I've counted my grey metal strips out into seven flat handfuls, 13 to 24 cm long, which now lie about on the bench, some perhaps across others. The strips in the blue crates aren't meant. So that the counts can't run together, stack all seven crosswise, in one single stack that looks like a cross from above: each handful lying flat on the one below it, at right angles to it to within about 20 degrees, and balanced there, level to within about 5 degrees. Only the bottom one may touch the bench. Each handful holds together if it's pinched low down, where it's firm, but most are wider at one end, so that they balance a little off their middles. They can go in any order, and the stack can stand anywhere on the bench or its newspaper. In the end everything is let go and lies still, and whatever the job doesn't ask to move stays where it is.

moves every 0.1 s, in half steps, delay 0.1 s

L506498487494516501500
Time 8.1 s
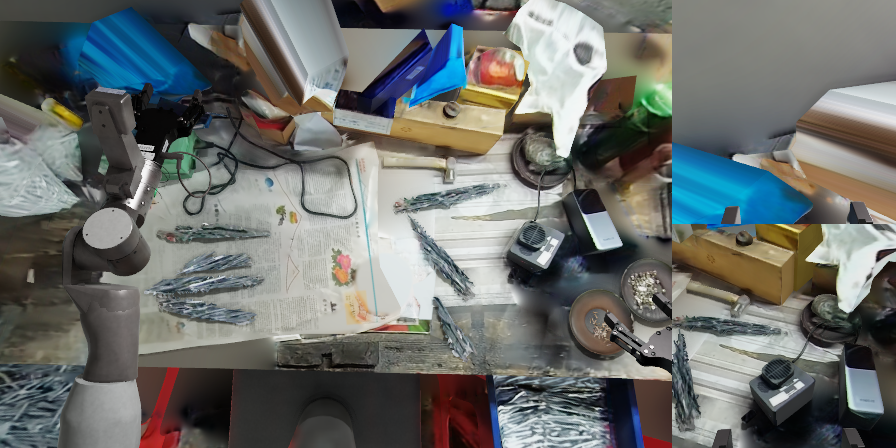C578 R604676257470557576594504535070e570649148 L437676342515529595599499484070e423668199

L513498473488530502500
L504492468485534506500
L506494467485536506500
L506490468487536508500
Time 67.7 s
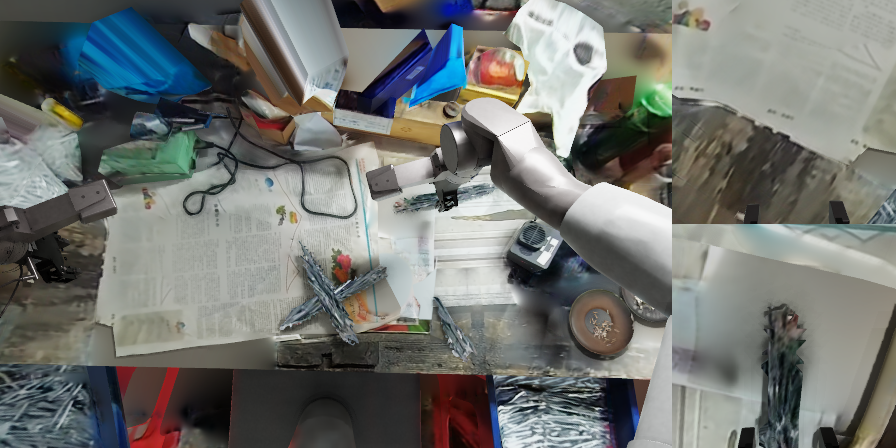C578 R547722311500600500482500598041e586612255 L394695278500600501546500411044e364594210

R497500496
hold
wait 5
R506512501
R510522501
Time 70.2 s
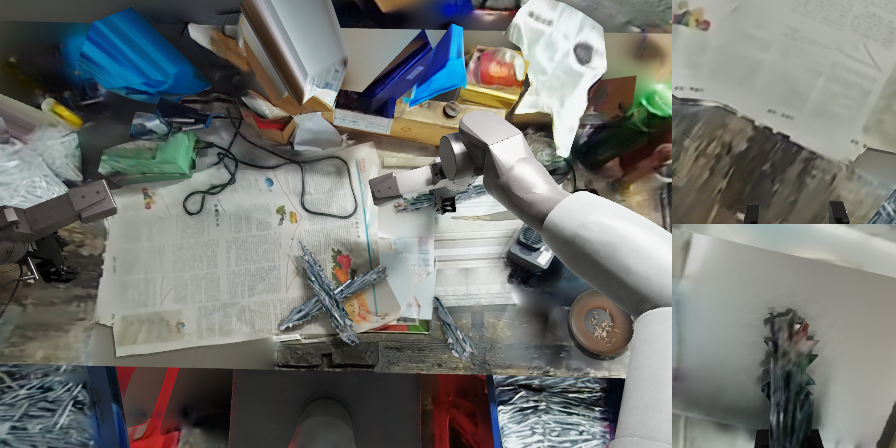C578 R549733311499600499482500598022e582618255 L394695278500600501546500411044e364594210

R502470500
R500466504
R501468504
R501474504
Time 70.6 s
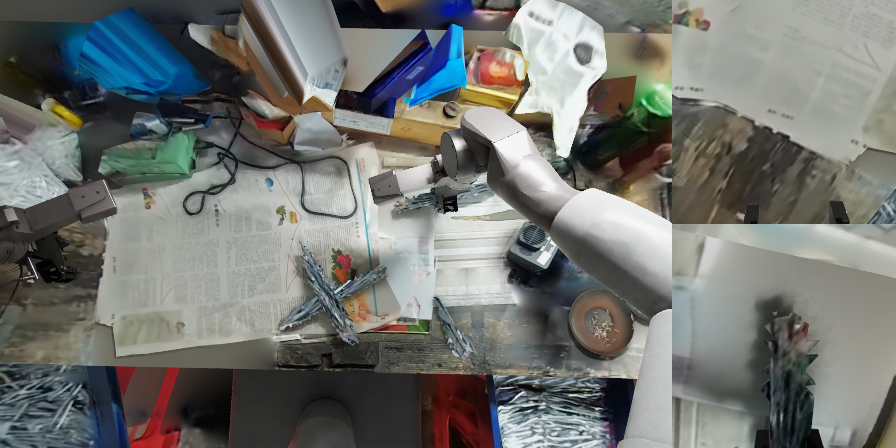C578 R548728310500600499482501598022e584615255 L394695278500600501546500411044e364594210

R501474504
R502470502
R501466504
R501466504
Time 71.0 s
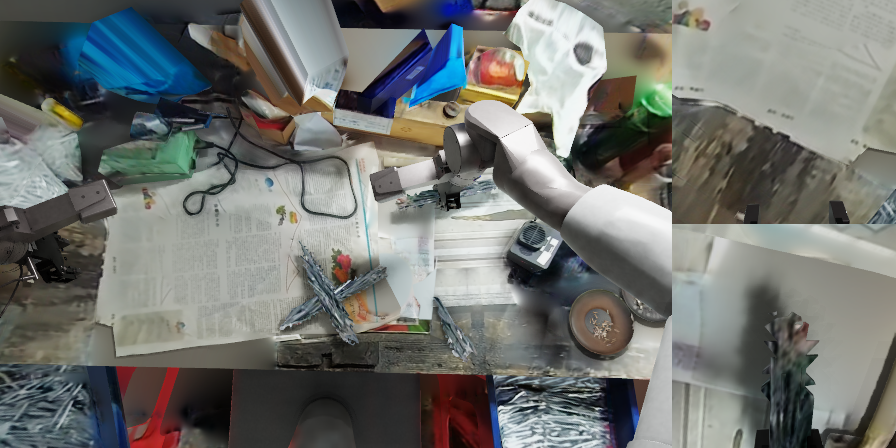C578 R549722310500600499482501598022e586612254 L394695278500600501546500411044e364594210

R501466506
R501466506
R501476506
R500488504
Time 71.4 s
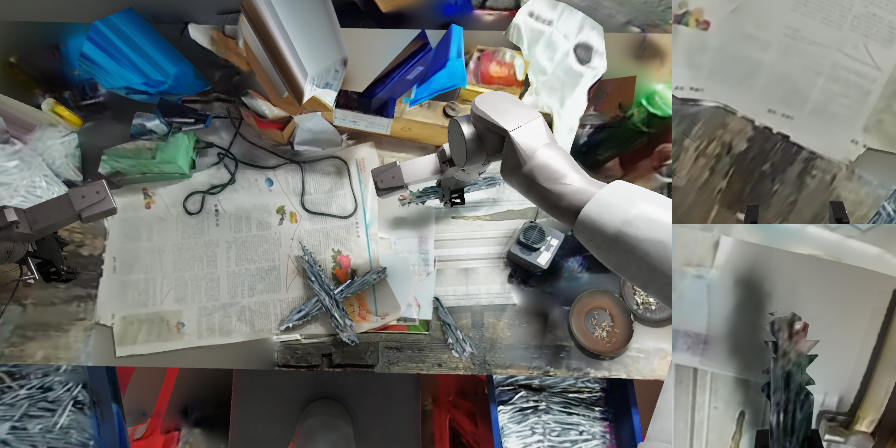C578 R549717311500600499482501598022e588609254 L394695278500600501546500411044e364594210

R500496502
hold
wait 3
R479504491500498500490e496502501
R426514465500492500490e479510509
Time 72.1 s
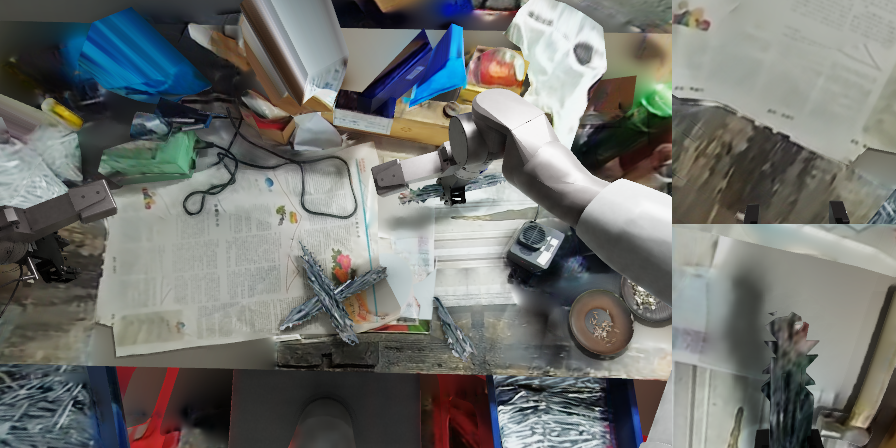C578 R549716311501600500482501598022e587609254 L394695278500600501546500411044e364594210

R356526424498482502490e455520521
R306530375496472501490e434528526
R294522339498468502490e422532527
R307510319498466502490e419532522
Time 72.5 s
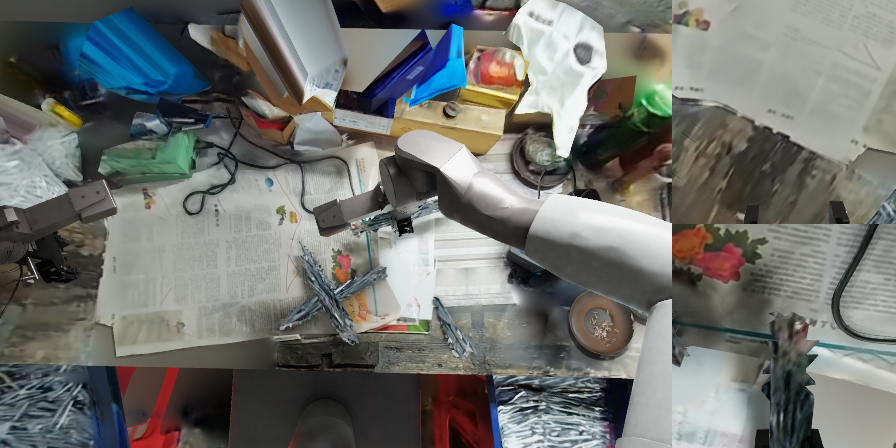C578 R522720295501600500472500596022e579612258 L394695278500600501546500411044e364594210

R343498321498468502490e421532516
R386490349500474504490e436526508
R434490399500482502490e459516503
R473496454500490500490e482508502
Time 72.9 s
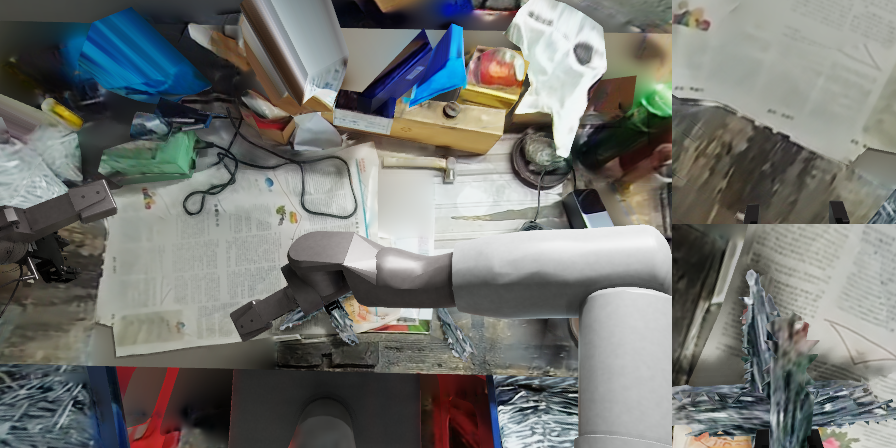C578 R493719262500600500454500589022e566617261 L394695278500600501546500411044e364594210

R491502489
hold
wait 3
R500514498
R502524500
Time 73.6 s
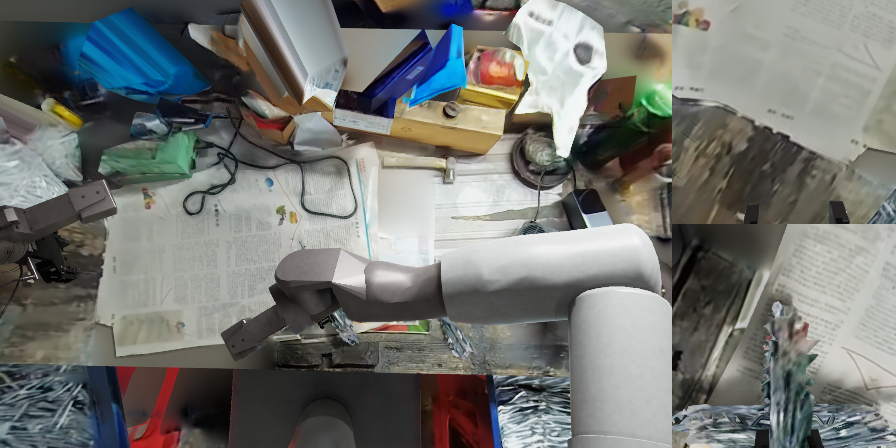C578 R492719261500600500453500588022e564618261 L394695278500600501546500411044e364594210

R502520498
R500514498
R498514500
R498514500
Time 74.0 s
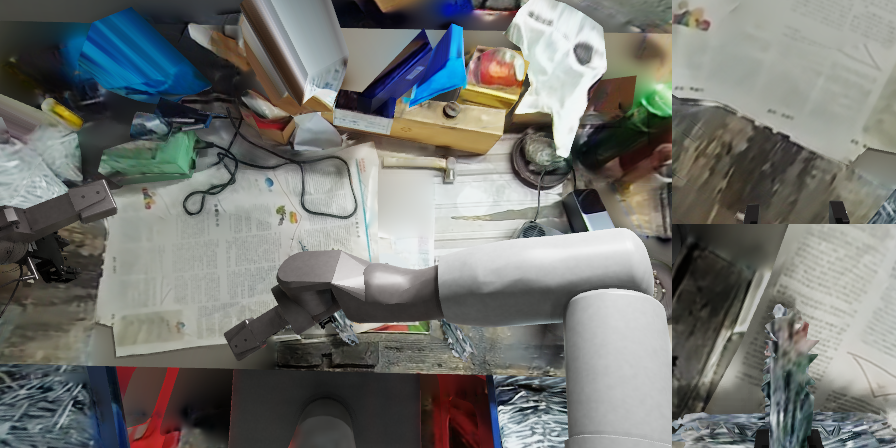C578 R492723261500600500453500588022e564620260 L394695278500600501546500411044e364594210

R500510500
R498506500500500500514
R500502500500500500510
R500500500500500502508
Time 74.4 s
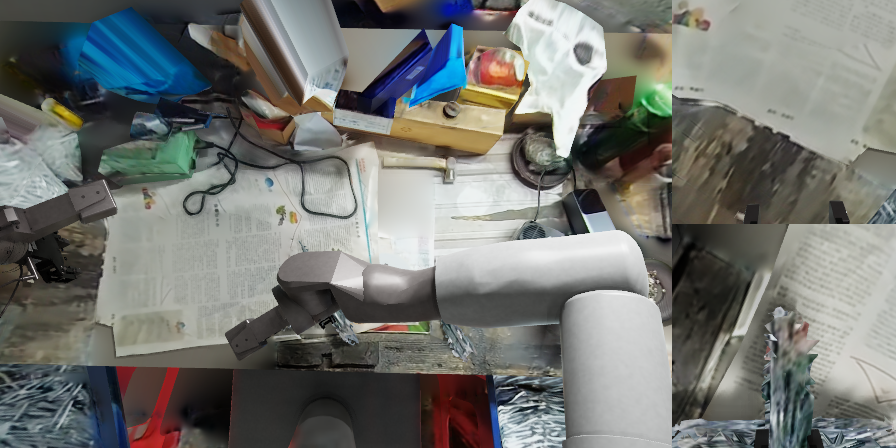C578 R492724261500600500453500588027e563621260 L394695278500600501546500411044e364594210

hold
hold
hold
R498488500500500500516
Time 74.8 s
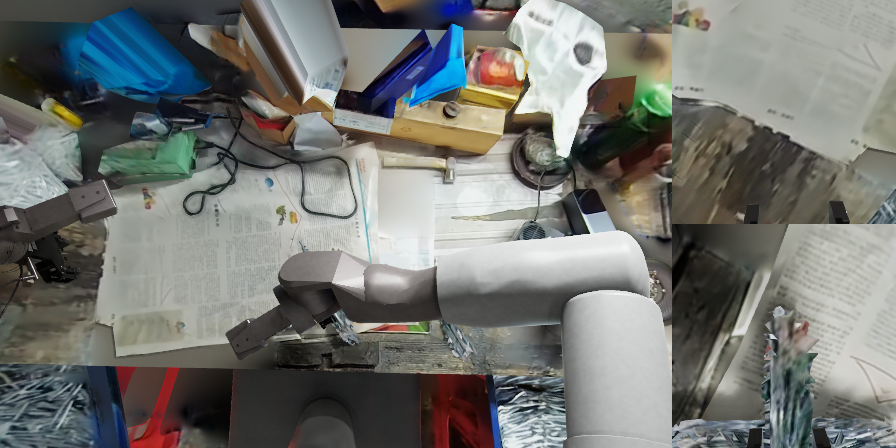C578 R492724261500600500453500588031e563621260 L394695278500600501546500411044e364594210

R498476500500500500516
R500468502500500500510
R502468502
R502468502
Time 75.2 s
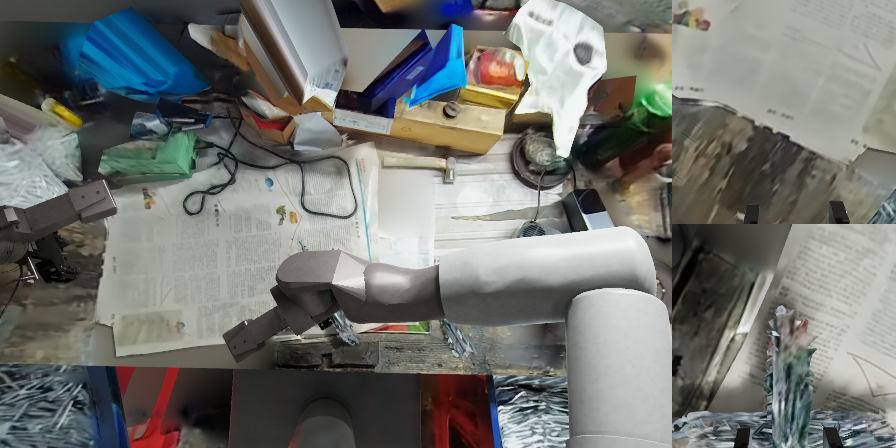C578 R492720260500600500452500588046e564619260 L394695278500600501546500411044e364594210

R500474502
R500474504
R502472502
R501468504
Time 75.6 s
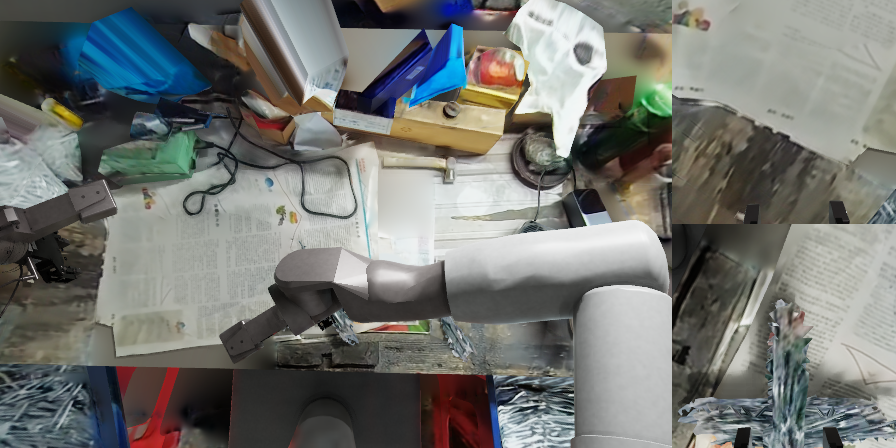C578 R492715260500600500452500588046e565616261 L394695278500600501546500411044e364594210

R500468502e501468508
R500468504e499466508
R501468506
R502478502
